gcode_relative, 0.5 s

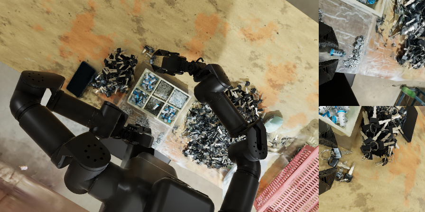R 340 227 20, -24 66 -71, 94 35 1, 40. L 10 57 21, -9 -58 -81, -95 -20 25, 24. Camera 350 209 1069, -17 -11 -98, 52 -85 0

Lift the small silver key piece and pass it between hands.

T1 G91 G1 X4.1 Y-27.1 Z49.8 A-0.1 B0.1 C0.1 S0.0
T2 G91 G1 X-0.5 Y4.5 Z31.6 A0.0 B0.0 C0.0 S25.4
